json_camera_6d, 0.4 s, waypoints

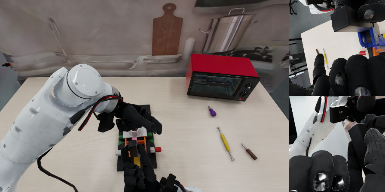R -36 152 456, -7 -97 22, 100 -6 8, 17, tips 0 -140 191, 5 -168 185, -4 -127 90, 6 -125 86, 10 -127 69. L 21 113 447, 66 66 -36, 26 25 93, 60, tips -47 121 192, -38 192 188, -11 134 94, -1 132 79, 10 126 67. Camera 699, -2 -68 -73
{"right": {"position": [-0.036, 0.152, 0.456], "rotation": [0.068, -0.222, -0.973, 0.995, -0.055, 0.082], "gripper": 0.017, "thumb": [0.000, -0.140, 0.191], "index": [0.005, -0.168, 0.185], "middle": [-0.004, -0.127, 0.090], "ring": [0.006, -0.125, 0.086], "little": [0.010, -0.127, 0.069]}, "left": {"position": [0.021, 0.113, 0.447], "rotation": [-0.705, 0.709, 0.011, 0.264, 0.248, 0.932], "gripper": 0.060, "thumb": [-0.047, 0.121, 0.192], "index": [-0.038, 0.192, 0.188], "middle": [-0.011, 0.134, 0.094], "ring": [-0.001, 0.132, 0.079], "little": [0.010, 0.126, 0.067]}}

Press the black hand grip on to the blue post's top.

{"right": {"position": [-0.037, 0.156, 0.466], "rotation": [0.062, -0.229, -0.971, 0.995, -0.059, 0.078], "gripper": 0.000, "thumb": [0.000, -0.140, 0.191], "index": [0.004, -0.168, 0.185], "middle": [-0.004, -0.127, 0.090], "ring": [0.006, -0.125, 0.086], "little": [0.010, -0.127, 0.069]}, "left": {"position": [0.020, 0.114, 0.447], "rotation": [-0.706, 0.708, 0.010, 0.263, 0.248, 0.932], "gripper": 0.061, "thumb": [-0.046, 0.121, 0.192], "index": [-0.037, 0.191, 0.188], "middle": [-0.011, 0.134, 0.094], "ring": [-0.001, 0.132, 0.079], "little": [0.010, 0.126, 0.067]}}
